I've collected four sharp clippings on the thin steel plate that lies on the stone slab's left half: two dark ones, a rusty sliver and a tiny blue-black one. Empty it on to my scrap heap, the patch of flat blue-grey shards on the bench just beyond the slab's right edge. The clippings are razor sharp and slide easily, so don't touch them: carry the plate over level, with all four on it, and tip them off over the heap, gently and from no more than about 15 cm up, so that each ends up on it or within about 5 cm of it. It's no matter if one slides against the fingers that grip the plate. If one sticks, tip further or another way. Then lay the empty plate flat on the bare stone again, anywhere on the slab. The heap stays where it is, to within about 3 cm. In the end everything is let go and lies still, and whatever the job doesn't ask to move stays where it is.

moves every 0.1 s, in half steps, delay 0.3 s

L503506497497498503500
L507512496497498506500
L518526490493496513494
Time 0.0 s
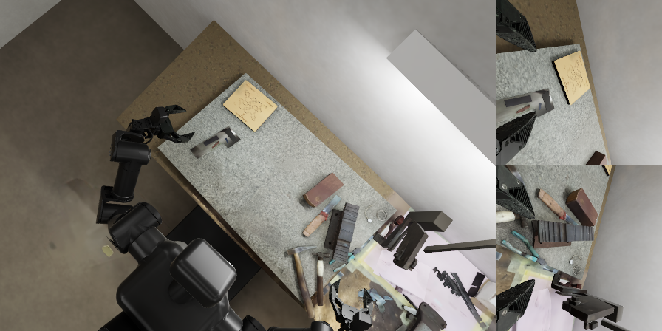C581 R602809191530558576593498464095e506803138 L449811346575557532539500408095e380798250

L525540483489492520494
L538548475486492526489
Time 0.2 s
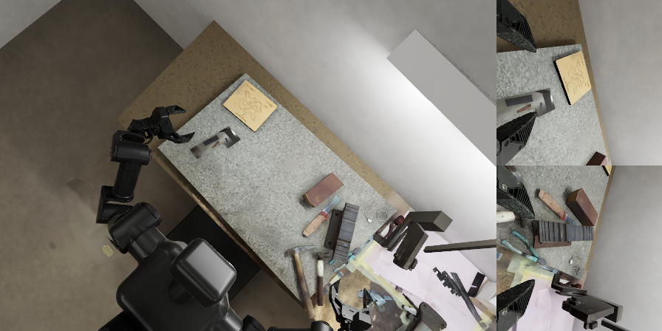C581 R602809191530558576593498464095e506803138 L449812346574559532540500408095e380798250

L542554474485492527491
L545554471485492527489
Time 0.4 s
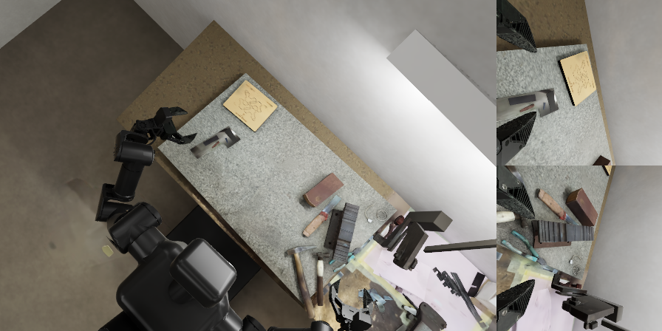C581 R602809191530558576593498464095e506803138 L450816345570564533543499410093e380797252

L545556471482492527492
L545554474483492526490
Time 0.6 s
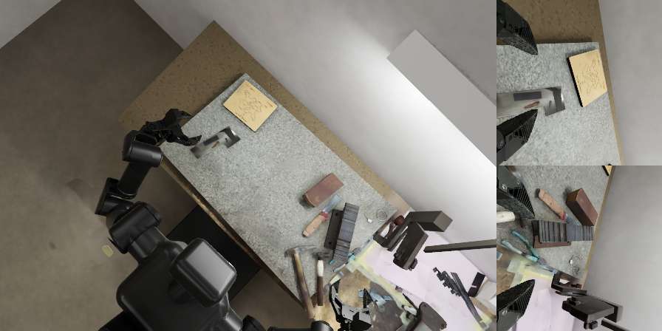C581 R602809191530558576593498464095e506803138 L453822343562572532547498412087e380796257

L549562472482490524493e642546507
L548576471483490523493e629542491
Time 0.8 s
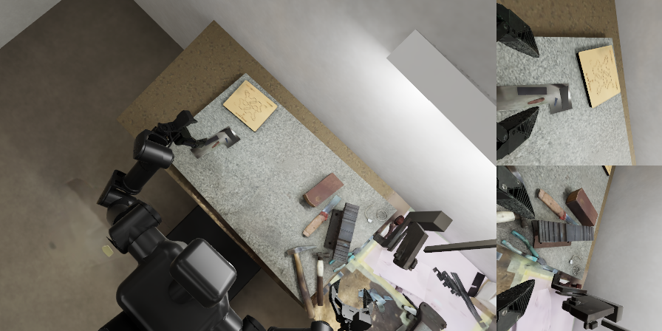C581 R602809191530558576593498464095e506803138 L456828340553580530551498414081e384796263

L552592467485492524500e617534483
L548590471487498516500e593530465
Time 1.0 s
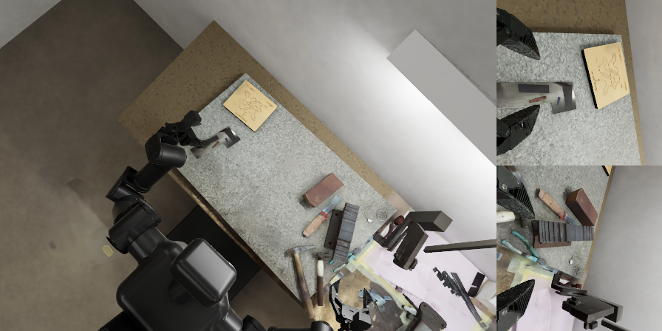C581 R602809191530558576593498464095e506803138 L458831340547584528553498415076e391799265

L532572484493502504500
L504542501
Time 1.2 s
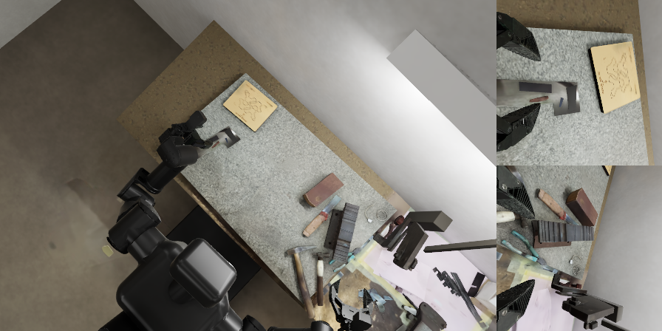C581 R602809191530558576593498464095e506803138 L460838338539588526557499418072e400802264

L501528499
L500514500
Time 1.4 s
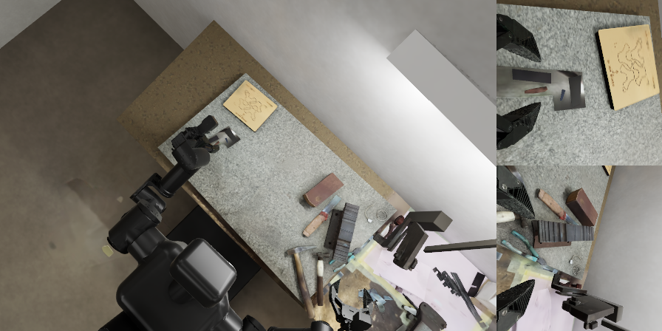C581 R602809191530558576593498464095e506803138 L464847336535591523557499418071e409805260

L500506497
hold
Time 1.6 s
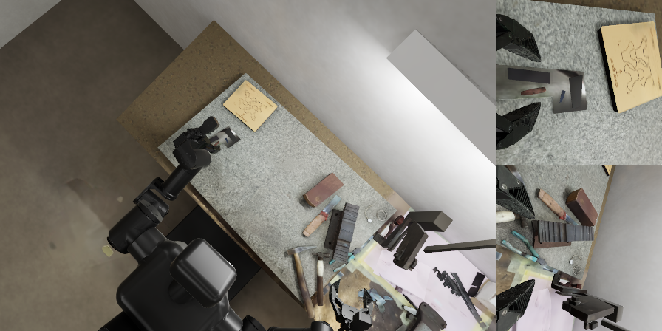C581 R602809191530558576593498464095e506803138 L465850336535591523557499418071e411806257

hold
L501506499
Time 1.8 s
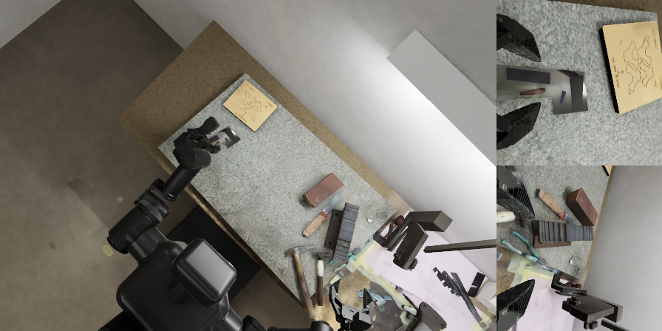C581 R602809191530558576593498464095e506803138 L465851336535591523557499418071e412806257

L501510499499502499500
L501510499
L499510499500502500500
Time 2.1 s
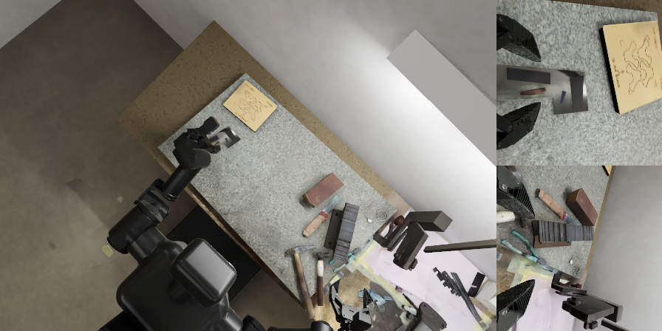C581 R602809191530558576593498464095e506803138 L465852336535591523557499418071e412806256

L500512497
L500514497
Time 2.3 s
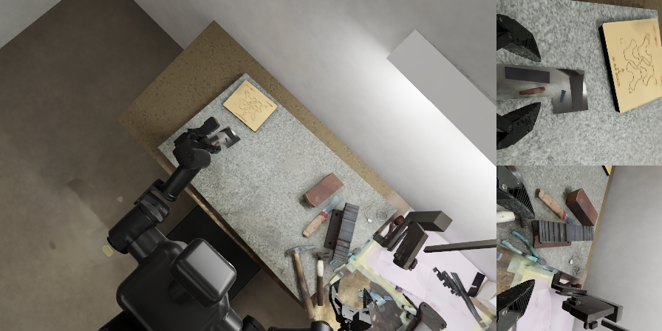C581 R602809191530558576593498464095e506803138 L465852336536591522556498417071e412806256

L499510499
L500508497
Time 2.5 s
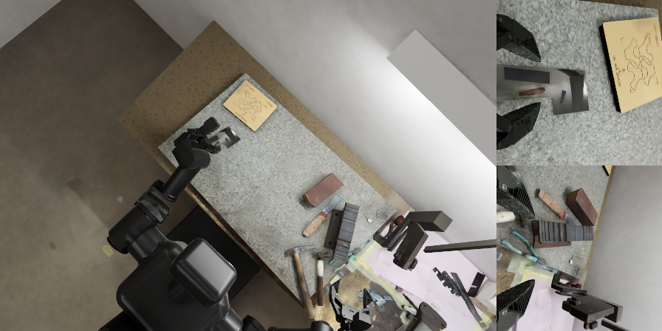C581 R602809191530558576593498464095e506803138 L465853336536591522556499417071e412806255

L500510500
L501510499
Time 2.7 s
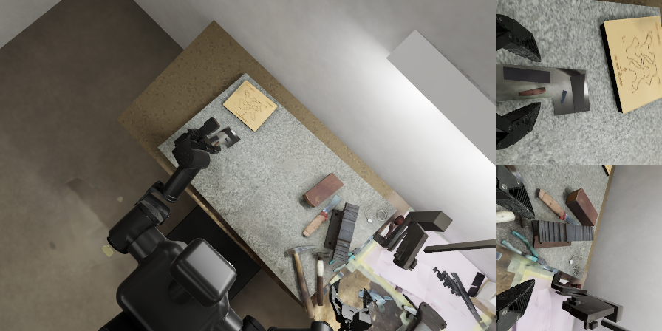C581 R602809191530558576593498464095e506803138 L465854336536591522555499417071e412806255

L499510499e492498503
L500514497e490498502
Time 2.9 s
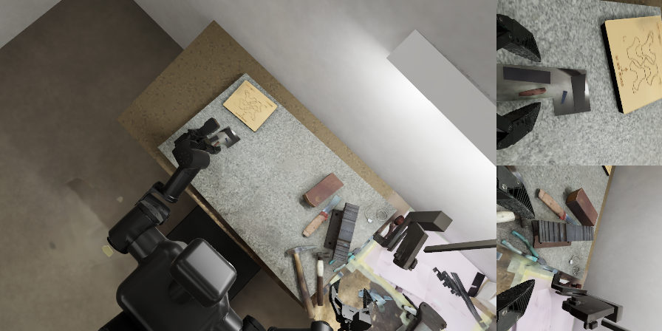C581 R602809191530558576593498464095e506803138 L465855336536591522555499417071e413807254

L500500500500500500500
L500500500
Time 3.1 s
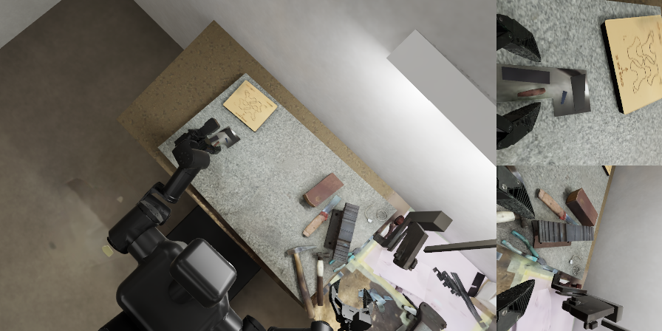C581 R602809191530558576593498464095e506803138 L465855336536590523556499417071e413807254

hold
hold
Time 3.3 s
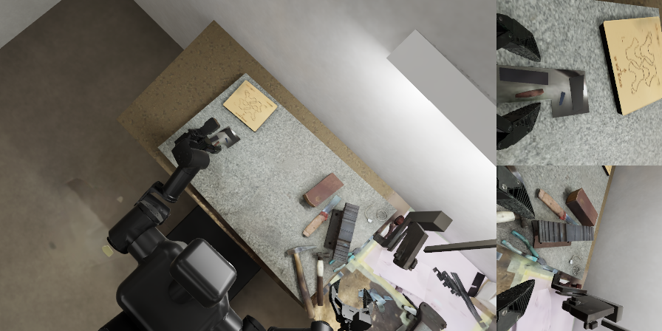C581 R602809191530558576593498464095e506803138 L466855337537590524556499417071e412806254

L500500500500500500492
L500498500500500500492
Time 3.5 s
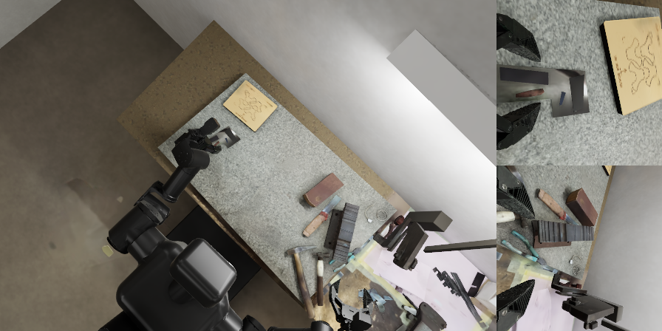C581 R602809191530558576593498464095e506803138 L466855337536590523556499417071e412806255

L500496500500500500481
L500498497500500500484
